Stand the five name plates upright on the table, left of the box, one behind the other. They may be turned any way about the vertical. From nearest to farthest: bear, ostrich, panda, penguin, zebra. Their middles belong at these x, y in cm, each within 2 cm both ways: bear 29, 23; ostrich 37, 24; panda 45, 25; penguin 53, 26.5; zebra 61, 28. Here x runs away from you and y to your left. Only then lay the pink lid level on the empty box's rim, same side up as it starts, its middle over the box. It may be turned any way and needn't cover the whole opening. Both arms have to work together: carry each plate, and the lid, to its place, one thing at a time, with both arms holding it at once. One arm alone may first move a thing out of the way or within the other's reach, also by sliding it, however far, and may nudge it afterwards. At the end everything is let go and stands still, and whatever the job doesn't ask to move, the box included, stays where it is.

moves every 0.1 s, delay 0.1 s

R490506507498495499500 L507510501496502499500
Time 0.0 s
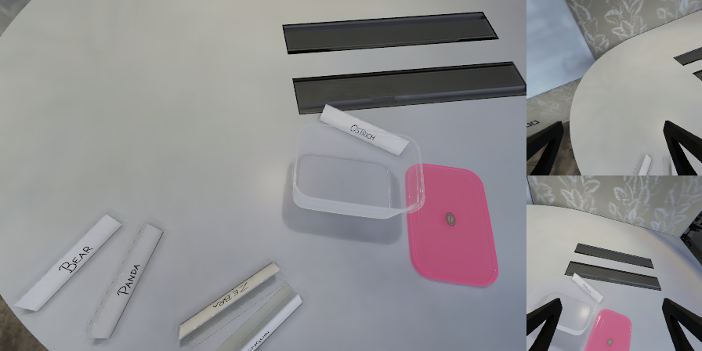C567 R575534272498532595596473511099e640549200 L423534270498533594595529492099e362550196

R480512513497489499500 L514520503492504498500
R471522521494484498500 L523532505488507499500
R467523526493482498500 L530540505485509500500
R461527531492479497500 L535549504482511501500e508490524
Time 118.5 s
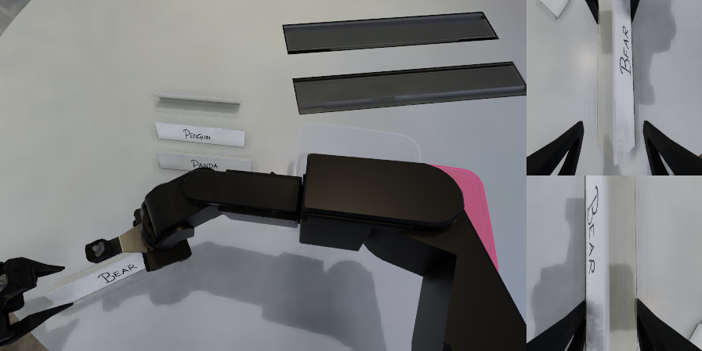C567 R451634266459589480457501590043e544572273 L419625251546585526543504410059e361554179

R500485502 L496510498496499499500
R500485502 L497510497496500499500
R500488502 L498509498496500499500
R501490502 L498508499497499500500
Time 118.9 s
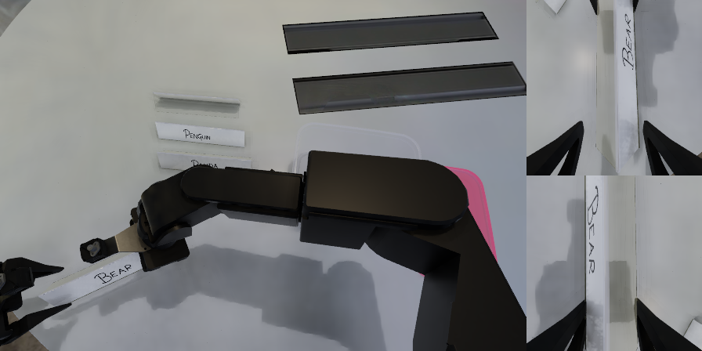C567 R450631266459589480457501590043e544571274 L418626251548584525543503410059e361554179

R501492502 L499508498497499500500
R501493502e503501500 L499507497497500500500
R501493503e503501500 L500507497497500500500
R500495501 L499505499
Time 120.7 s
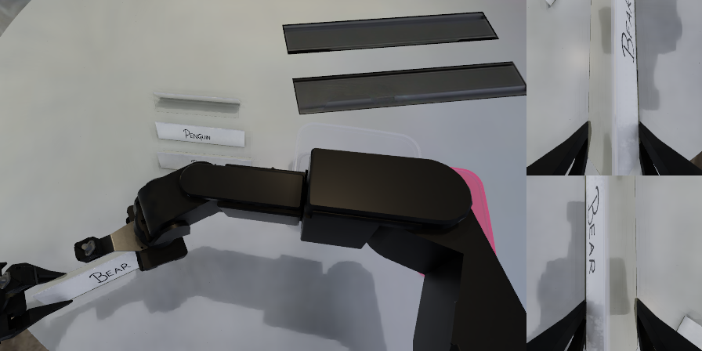C567 R450628266459589480457500590043e547570274 L418628250548585522543499410044e361554182

R530491506500510500490 L524489519502511500490
R539492507500513500490 L531491525502514500490
R548494509500516501490 L540494532502517500490
R552495508500518501490 L545495533501519501490
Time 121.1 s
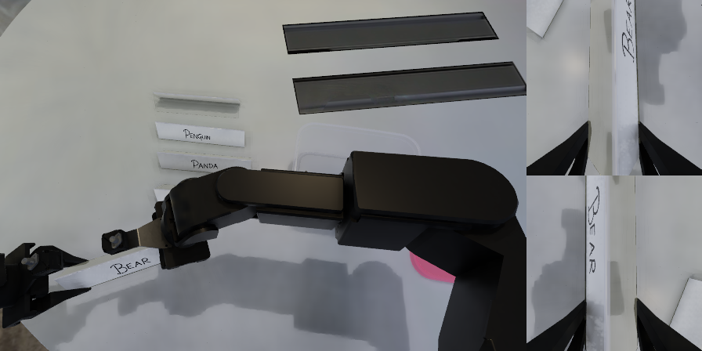C567 R462626268457589486471500596043e560570273 L428626257552584514530498404044e362554196

R553497507500519501490 L547496534501519501490
R551499505500518501490 L547497534502519500490
R544507505500516501490 L542505531502517500490
R539514505500514500490 L537512528502515501490
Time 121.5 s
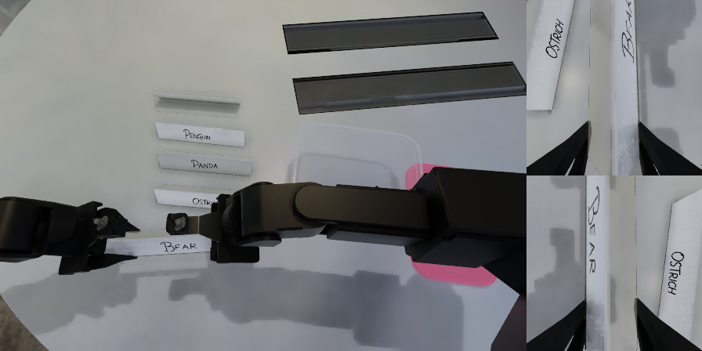C567 R483626271454589499497500600043e581571269 L447626270554584501503499400043e371554223

R524524501499509500490 L522524516500509501490
R512531498499504500490 L510530508500505501490
R502528496 L500526500
R500522497 L498519500
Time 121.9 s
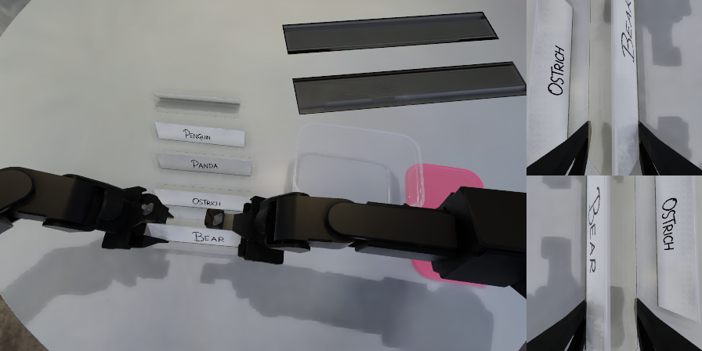C567 R492634273454589505509499600043e590576264 L456634276554584495491500400043e379558237

R499512499 L498509502
R499506500 L498503502
R499504499 L498500502
R499504500 L497500502
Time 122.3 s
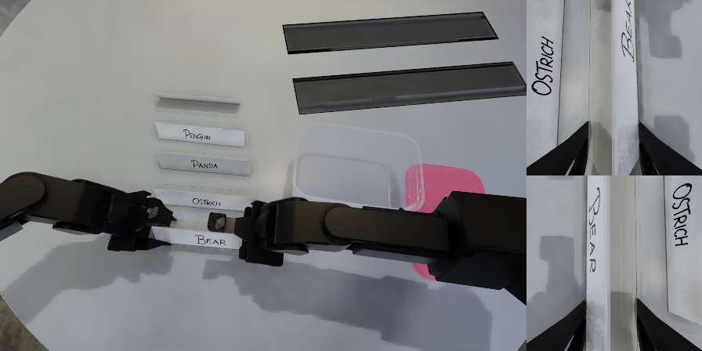C567 R492637273454589504509500600043e590578264 L457637276554584494491499400043e380560238

R499504499 L498500502
R499504499 L498500502
R500503500 L498500502
R500503500 L498501501
R500502500 L498501501
hold
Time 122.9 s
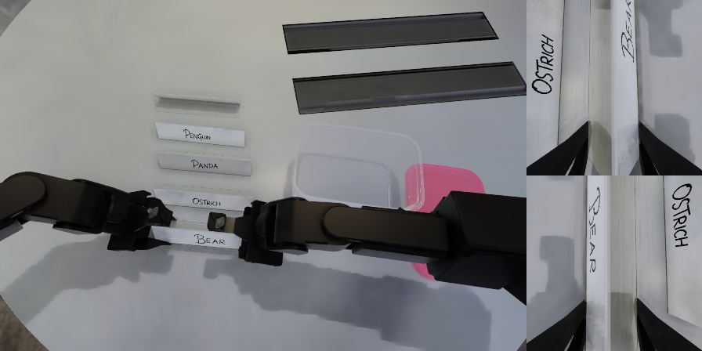C567 R492638273454589505509500600043e590578264 L456638277553584495491500400043e380560238

hold
hold
R500501499499500500514 L499500500500500500514
R500501499499500500514 L499500500500500500513
R500501499500500500513 L500500500500499500512
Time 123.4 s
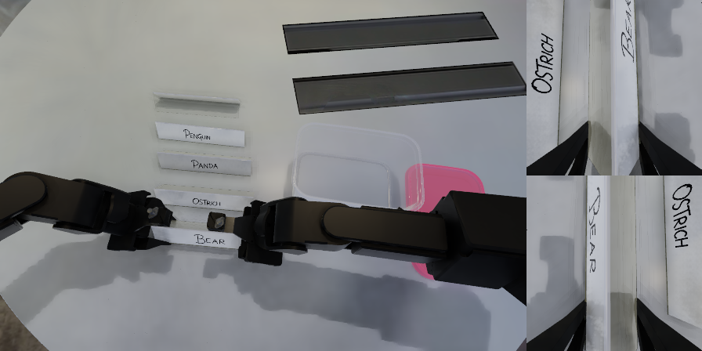C567 R492638273454589505509500600048e590578264 L456638277553585495491500400048e380560238

R500500498 L502499499
R499500497 L502499497
R499499498 L502499497
L501498498
R499487500 L501490499
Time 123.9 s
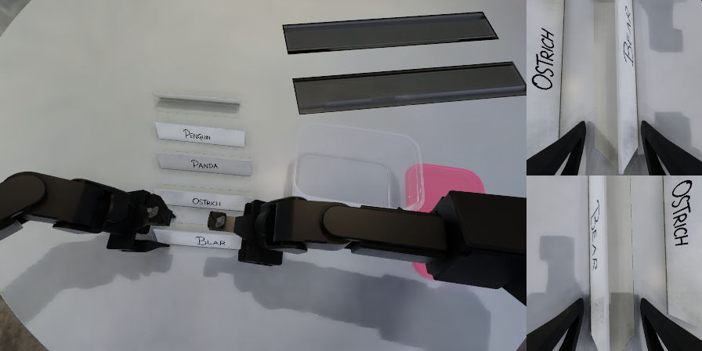C567 R492638274454589505509500600056e590578264 L455638277552585495491500400054e380560238

R497474500 L500482499
R495455500 L500471501
R493440506503500502500 L502463502
R503434510504504502500 L513463499503501501500
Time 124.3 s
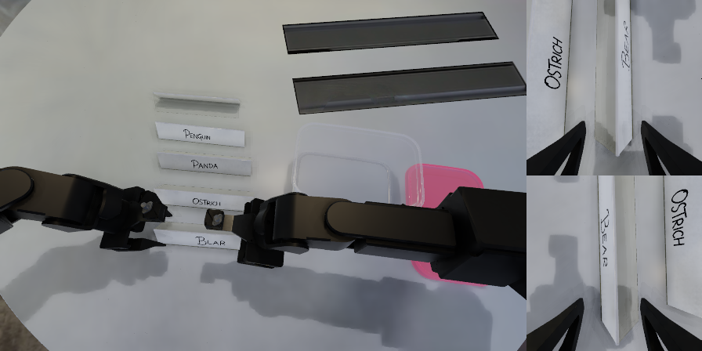C567 R492630272456590502510503599056e591574264 L455632277553585495493498400054e379557237

R514436512503508501500 L523466494502500504500
R534447518503514500500 L538476486502502506500
R549459526503520498500 L549484483502503507500
R558472525501523498500 L552491475500504507500
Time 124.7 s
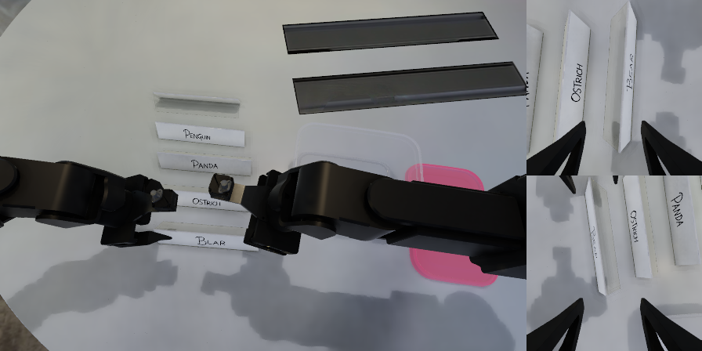C567 R500610278458591509525502597056e597563261 L463621277547588499500499400054e382551239

R557475524502522498500 L548493473501503507500
R559480524501522498500 L542493470501503506500
R558482526501523498500 L540494465501504506500
R560486526500524498500e527481470 L536494462500503505500
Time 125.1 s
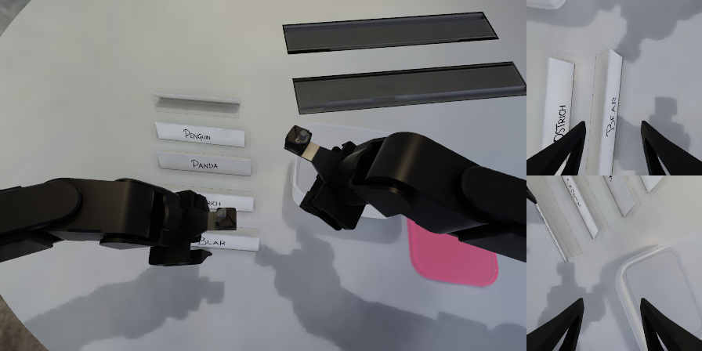C567 R524605287468593520555501584056e612558250 L480620270538592501503499400054e392548249

R560487527500524499500e523480472 L535494459500504505500
R565491530500526498500 L531494460501504505500
R564496528498526498500 L530493458501504504500e535499521
R563500527498525498500 L526494458500504504500e536501520
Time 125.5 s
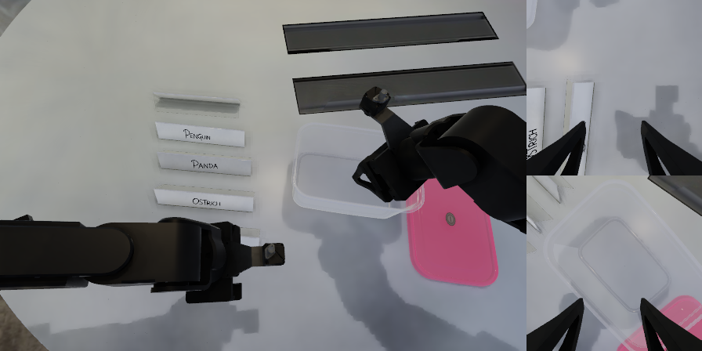C567 R547603297479594527579501561056e621553240 L492620258530595501507499400054e404547258

R563499528499525498500 L527494456500504502500
R565502528499525499500 L525498455499504503500
R566504529499525499500e505491490 L523498453499505503500
R566510528498526499540e502493495 L522499457500504503515
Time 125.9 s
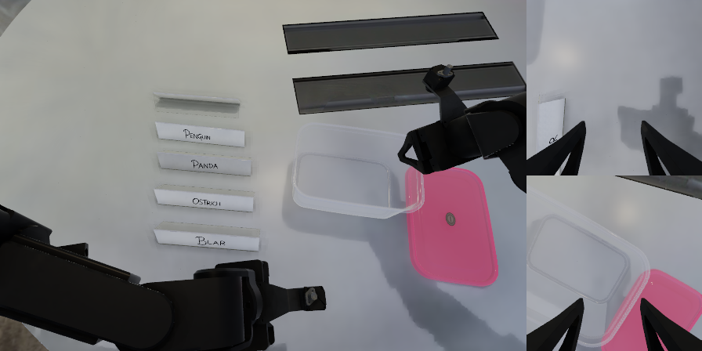C567 R570606307490596528595501532056e625553235 L502618245525597502509500400054e420547265

R566511527498526499540 L520499457499504503515
R560518525499524499525 L519500460499504503509
R557528521497522500506 L517500463499504503500
R541539513496516500500 L515502468499504502500
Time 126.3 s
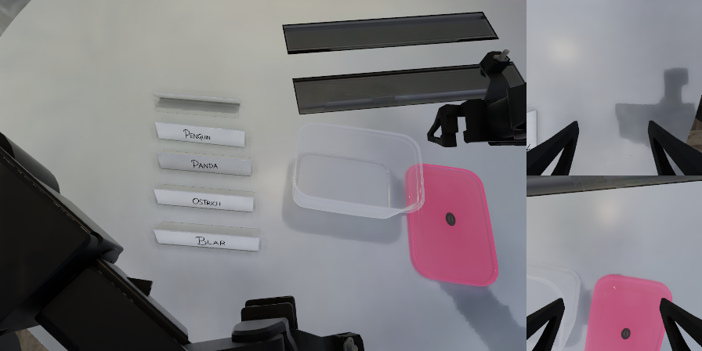C567 R593611317500596527600500500094e625553235 L509619232520598503510501401068e440549271

R529540511498512500500 L513503471499504501500
R510533507499505501500 L508507478499503501500
R503528504 L506509482499503501500
R501513502 L501506490
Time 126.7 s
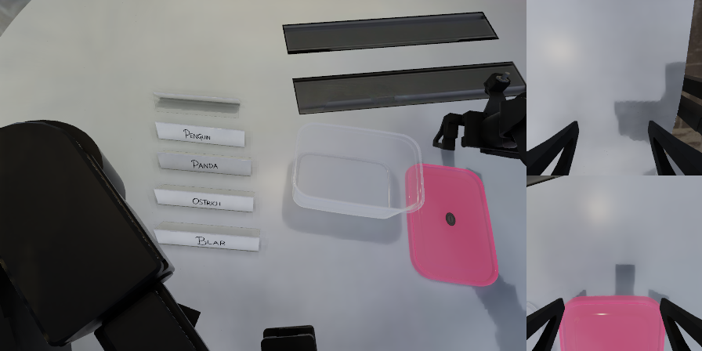C567 R604626320504597524599500486094e624558237 L515621224518598502509500400069e454552272

R500503502 L500502493
R497497503 L499500497
R497497503 L499500497
R497497503 L499500497
R497497503 L499500497
R498497503 L499500497
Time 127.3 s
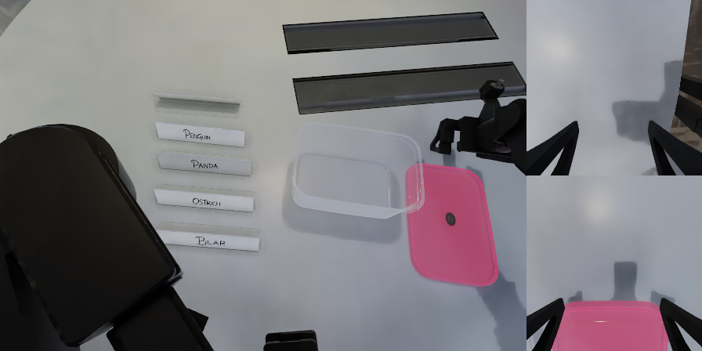C567 R604629320504597524599500486094e624560238 L515622223517598501509499400069e457553272

R499497503 L500500497
R500498502
hold
hold
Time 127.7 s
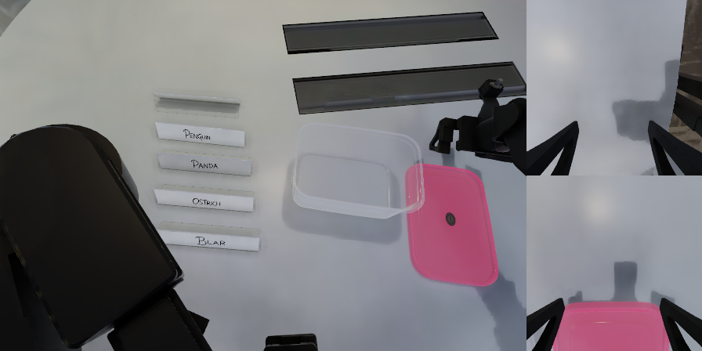C567 R604629320503597524599500486094e624560238 L515622222517598500508499400069e457553272

hold
R500508500
R499517499
R499523496
R499527494
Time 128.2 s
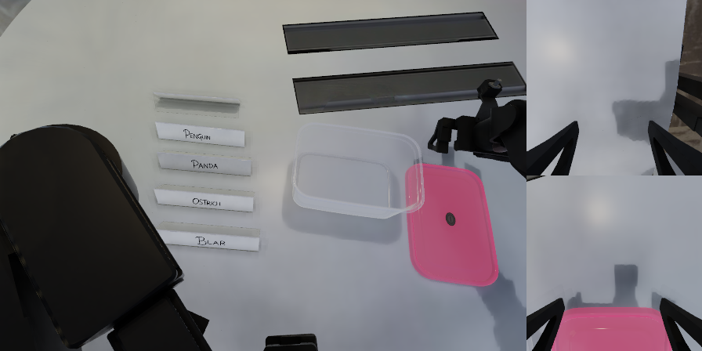C567 R604632321503597526599500486094e623561238 L515622222517598501508499400069e457553272

R501520496
R501514498
R501509498
R500507498
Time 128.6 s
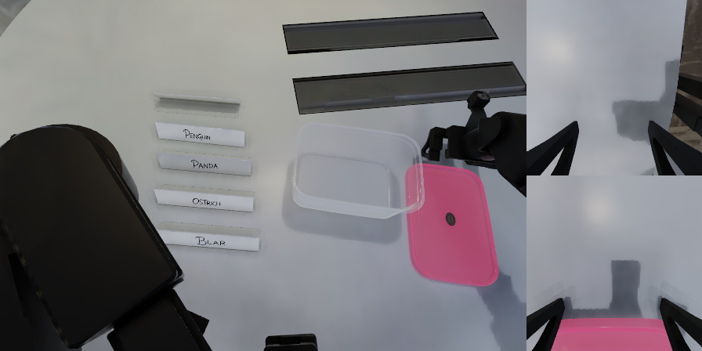C567 R604637320503597525599500486094e623564239 L515622222517598501508499400069e457553272

R500505498
R499505498
R500505495
R500505493
R500503489
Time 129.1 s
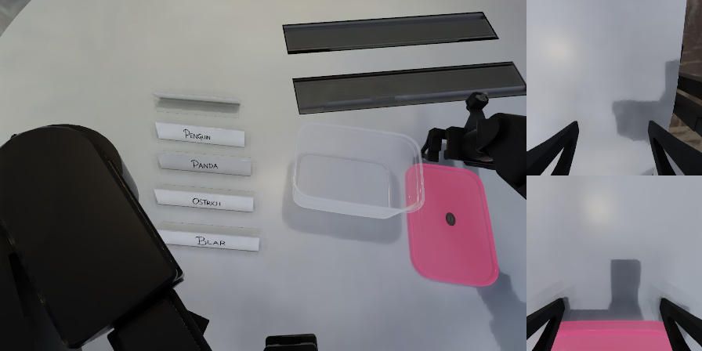C567 R604638320503597525599500486094e623564239 L515622222517598501508499400069e457553272

R500502486499501500500
R504502481499503500500
R508502478499504500500
R507502475499504500500
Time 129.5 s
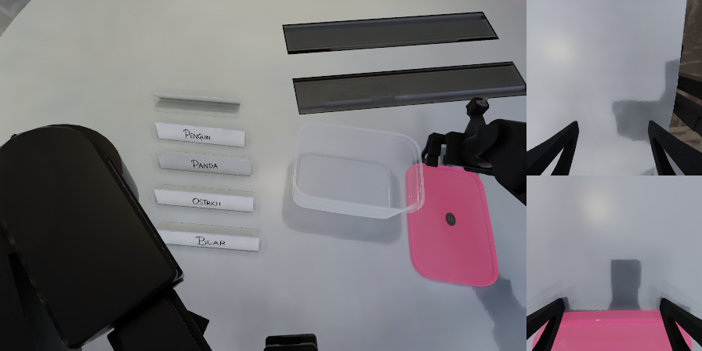C567 R604638316504597524599500483094e625564237 L515622222517598501508499400069e457553272

R506502474500504500500
R504502473500504500500
R504502472499504501500
R502502473499504501500
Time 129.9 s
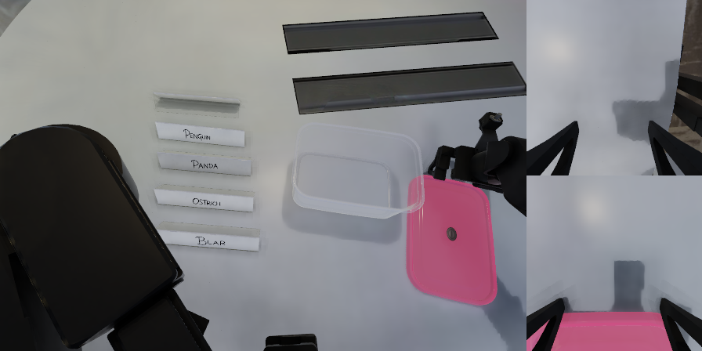C567 R606639308506597524597500476094e629563231 L515622222517598501508499400069e457553272

R503501473500504500500
R502501472499504500500
R503501471499505501500
R502501472500504501500
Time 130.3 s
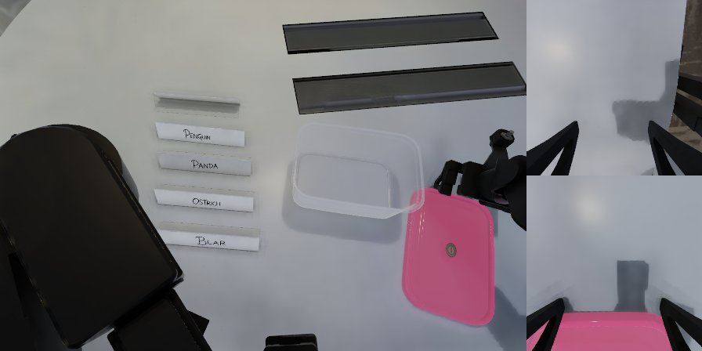C567 R608639299508597523595500469094e632563225 L515622222517598501508499400069e457553272

R502501471500504500500
R501501473499504500500
R499501476499503501500
R499500481499503501500
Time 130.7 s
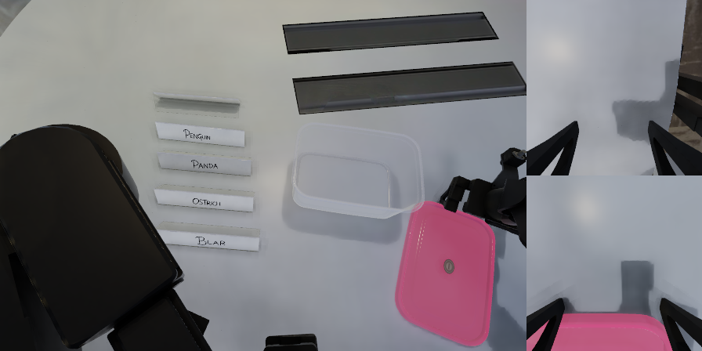C567 R608639290509597523593500463094e635563219 L515622222517598501508499400069e457553272

R501500482499503500500
R502499491
R502498497
R504489502
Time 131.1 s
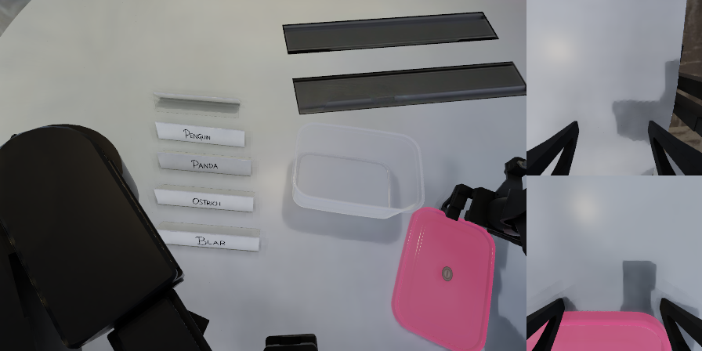C567 R608639286510597522592500460094e636562217 L515622222517598501508499400069e457553272

R504481505
R505475508
R505475507
R505485503
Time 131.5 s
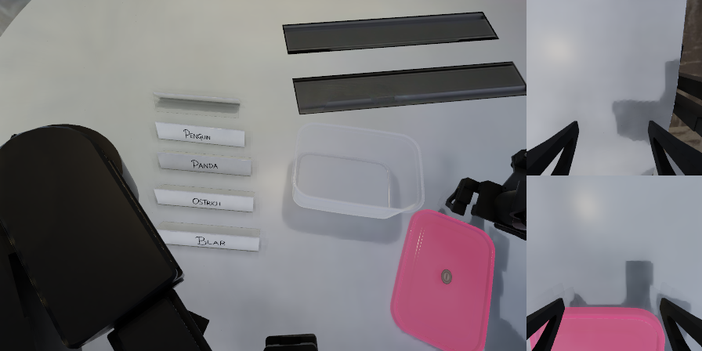C567 R608633287509597521592501460094e636561216 L515622222517598501508499400069e457553272

R505493500
R505498498
R505498498
R505498498
R505498498
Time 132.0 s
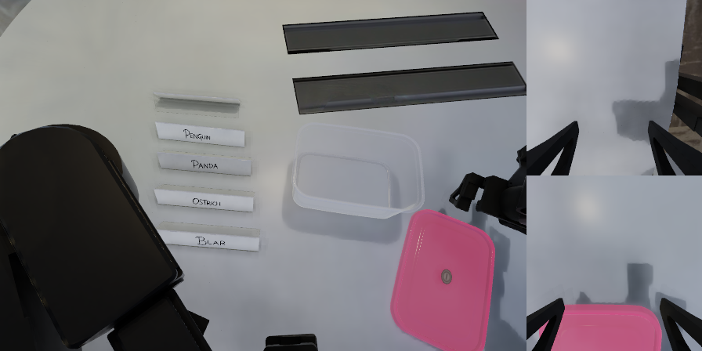C567 R608631288509597522592501460094e636560216 L515622222517598501508499400069e457553272

R504498498
R503498500
hold
hold
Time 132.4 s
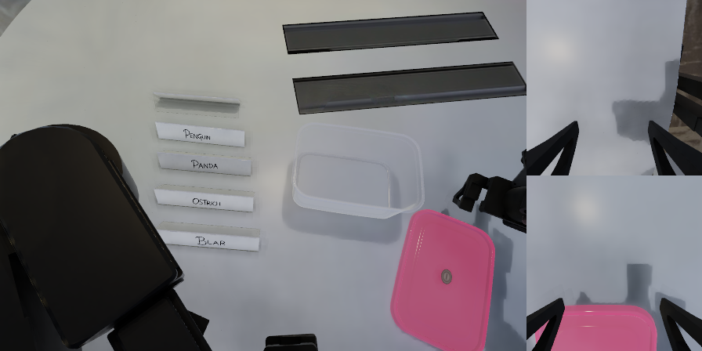C567 R609630288510597522591500459094e636559215 L515622222517598501508499400069e457553272

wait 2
R500486500 L498499502
R500473500 L497499503500502500500
R500461500502495500500 L494500506
R500459496500490501500 L491500511501500500500
R503477489497484501500 L491499512501501500500
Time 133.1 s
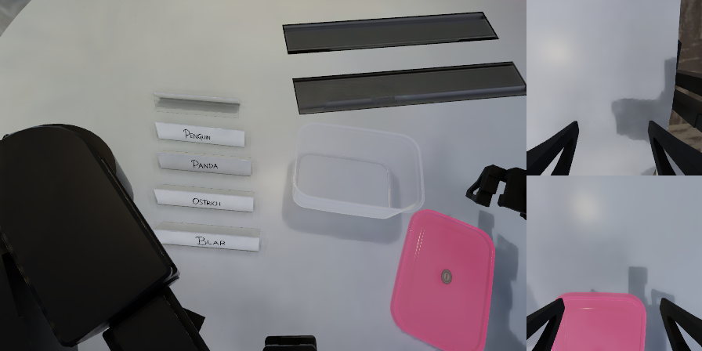C567 R609619287509597521593500464094e637556212 L514622222518598499504498400069e455553272

R505494487497478501500 L493499511
R507509483495477501500 L495499510501499500500
R509511485495478500500 L496499509
R509510488495478500500 L498499508
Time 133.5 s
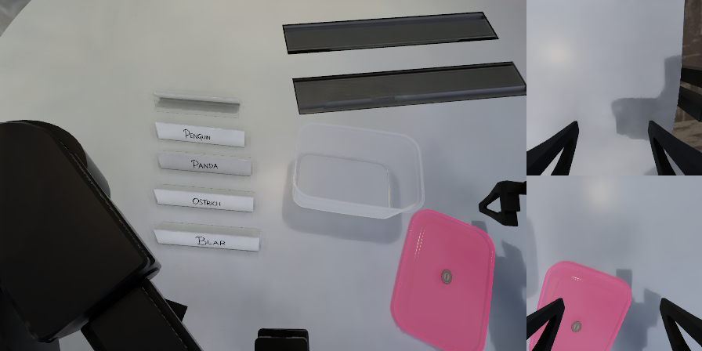C567 R609616282500598519600500499094e639554204 L511622223518598498501498400069e450552272

R508509490496477500500 L499499507
R509509491497477499500 L500499506
R509510491496477498500 L500499506
R508510492496477499500 L500499506
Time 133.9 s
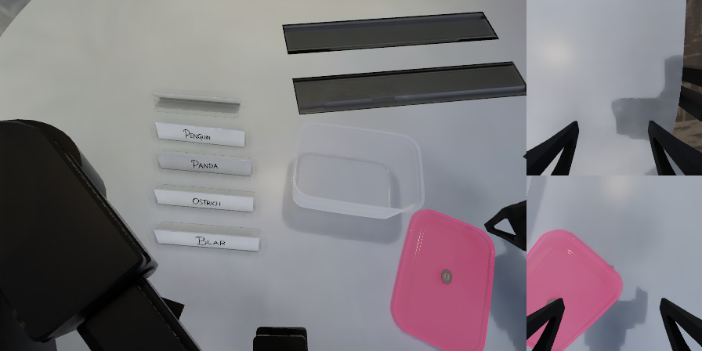C567 R610617279495599514593500537094e640554200 L511622224517598498501498400069e449551272

R507510493496476499500 L500499506
R508510493497476498500 L500500505
R506510494497475498500 L500500503
R505509494497475499500
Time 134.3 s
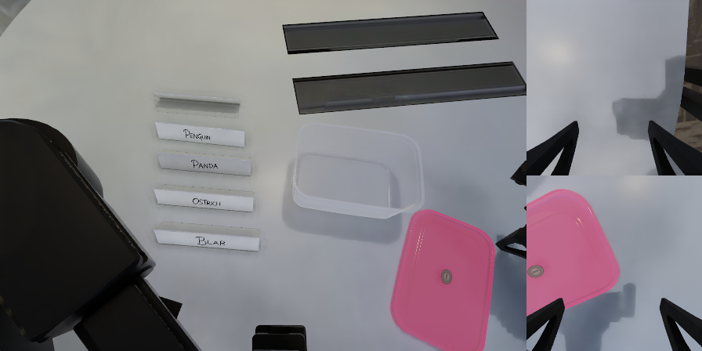C567 R613619275493599508571499570094e640554200 L510622224518598499502499400069e449551272

R503509496497475499500
R501510497498474498500
R500511497498473498500
R500511496497474499500e496498516
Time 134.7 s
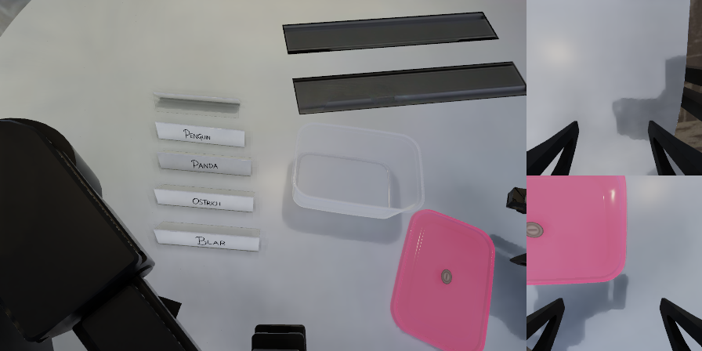C567 R615621272494600504538498593094e640554202 L510622225518598499502499400069e448551272

R500510498498475499500e496499516
R500508500499479499500
R497507502500482500500
R496510502500488500500
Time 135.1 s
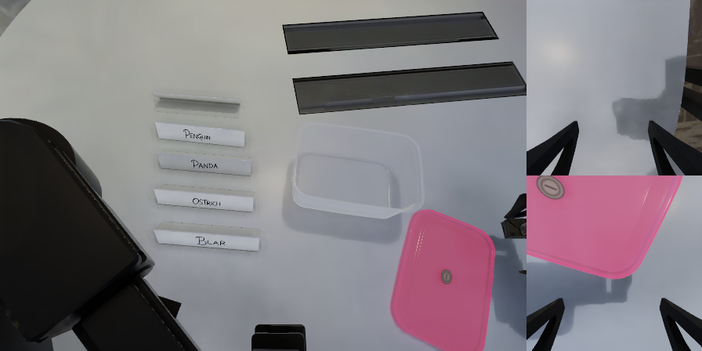C567 R617625269497600501504500600094e639554206 L510622225518598499502499400069e448551272

R493511502499494501500
R494506502500497501500
R492503502
R495502501
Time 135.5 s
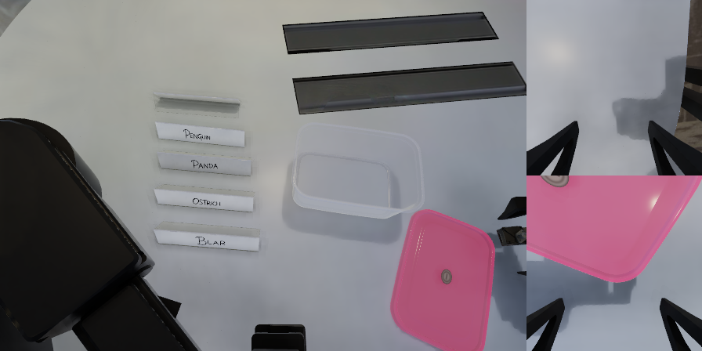C567 R617628270497600500497500600094e639555207 L510622225518598499502499400069e448551272

R495503501
R495503501
R495503500
R496501501
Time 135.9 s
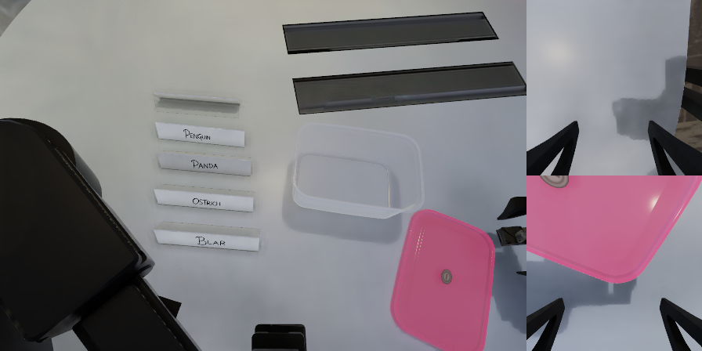C567 R617628269497600500496500600094e639556207 L510622225518598499502499400069e448551272

R497500501
R498500501
hold
hold
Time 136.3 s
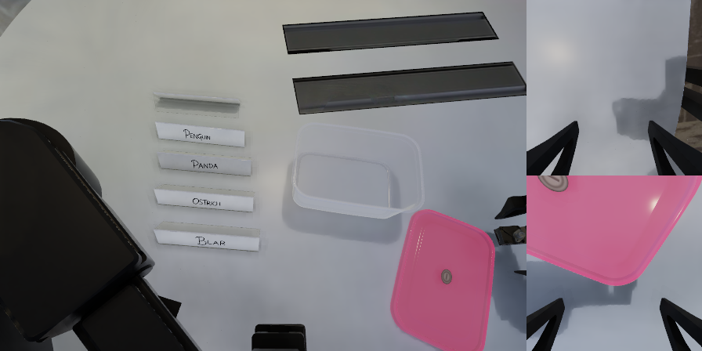C567 R616628270496600500496500600094e639556208 L510622225518598499502499400069e448551272

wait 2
R499510500499499500500
R497519501
R497523500499498500500
R499520501
R499513501
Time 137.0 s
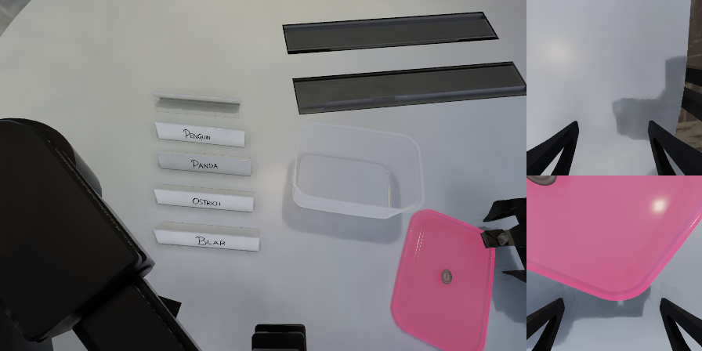C567 R615636270496600499493500600094e638558210 L510622225518598499502499400069e448551272

R500509500
R500504501
R500503500
Re499494502
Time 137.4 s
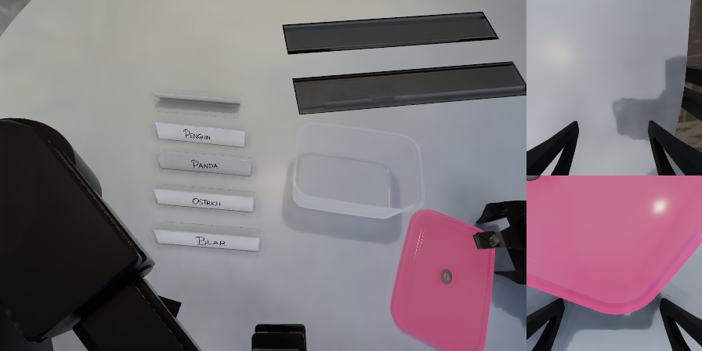C567 R615639270496600499493501600094e638559211 L510622225518598499502499400069e448551272

Re499494502
R501498499
R499499497
R496498496
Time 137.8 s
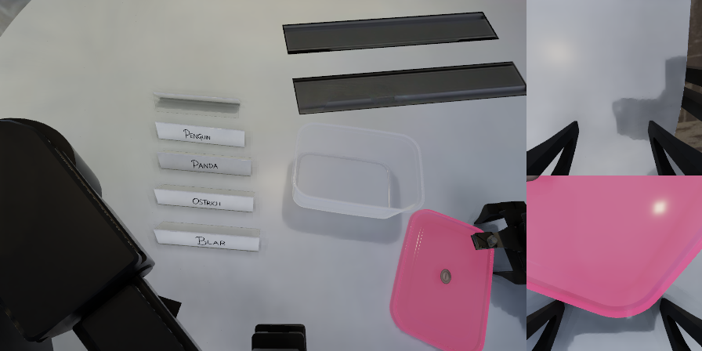C567 R614640270496600499493501600094e638559211 L510622225518598499502499400069e448551272

R493498493
R493499490500502500500
R494498488
R496498486500503500500
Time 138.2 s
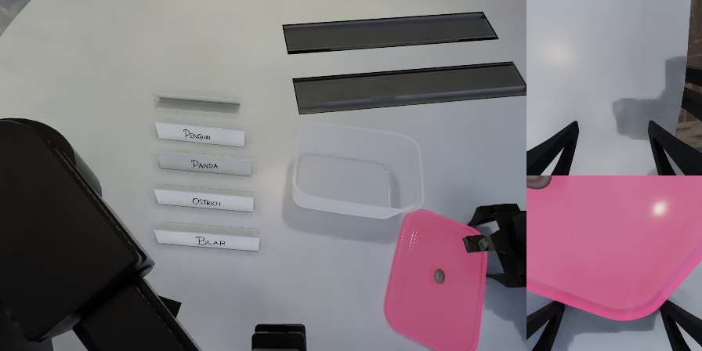C567 R610640268496600499493500600094e638558211 L510622225518598499502499400069e448551272

R495498485500504500500
R493499483500505500500
R491498482500505500500
R490498481500504500500
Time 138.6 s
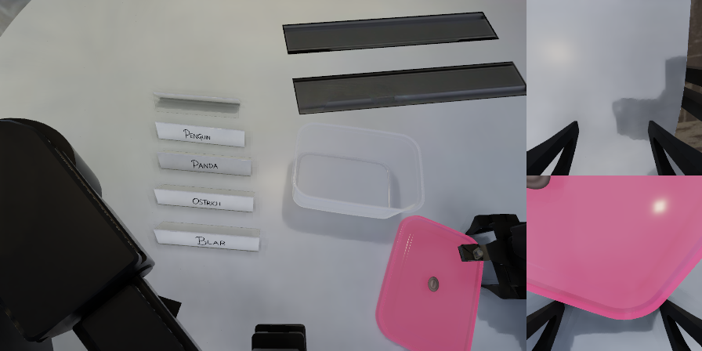C567 R607640263496600500499500600094e639558207 L510622225518598499502499400069e448551272

R489499482500504500500
R489499481499505500500
R489500481499505501500
R489500481499504501500
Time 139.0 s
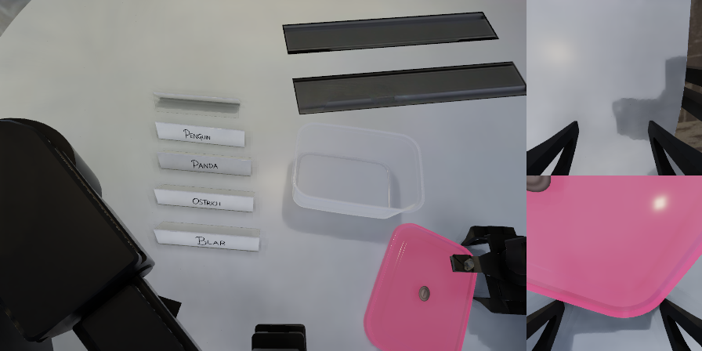C567 R602639258496600501505499600094e640557203 L510622225518598499502499400069e448551272

R489500480499504500500
R489502480499504500500
R488503479498504501500
R489503479497504501500
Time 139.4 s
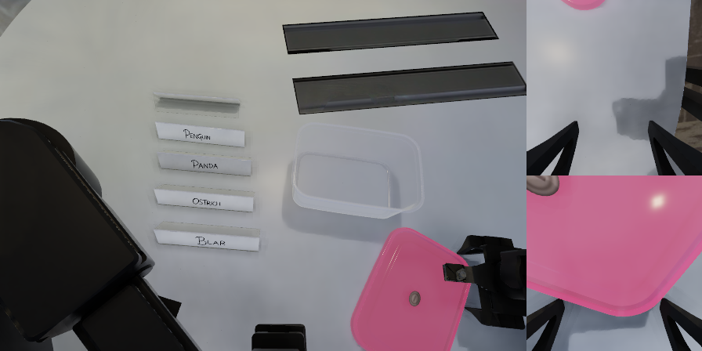C567 R597638254496600503511497599094e641557200 L510622225518598499502499400069e448551272

R488503479497504501500
R489504480498504500500
R488503480498504500500
R488503480497504501500
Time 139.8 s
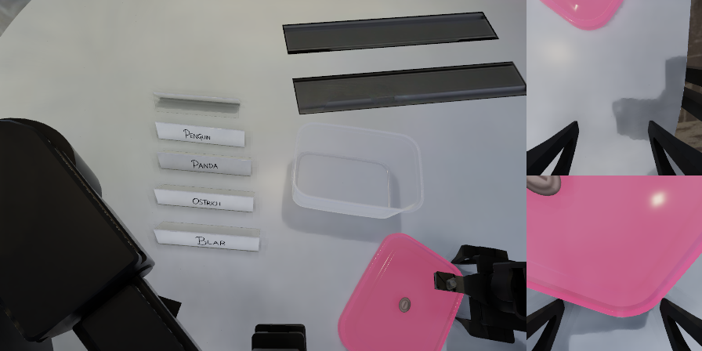C567 R592638250497600503517497599095e641556198 L510622225518598499502499400069e448551272

R488503480497503501500
R490503481497504500500
R489503481497504501500
R489503482498504501500
